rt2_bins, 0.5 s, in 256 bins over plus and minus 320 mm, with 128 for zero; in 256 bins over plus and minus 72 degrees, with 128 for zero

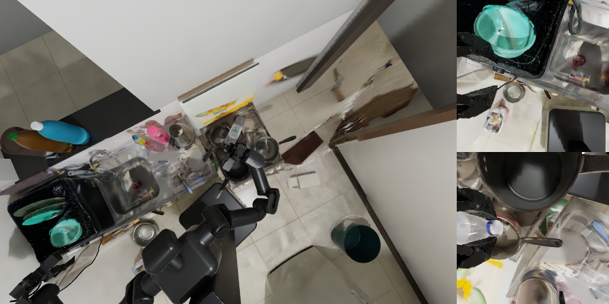R 254 -520 171, 34 9 -94, 90 26 35, 32. L 392 513 345, 10 -6 -99, -99 -7 -9, 39. Camera 136 -428 1480, 7 -6 -100, -68 -73 0

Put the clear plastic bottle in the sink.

0 138 178 152 158 128 117 255 128 128 128 128 128 128 147
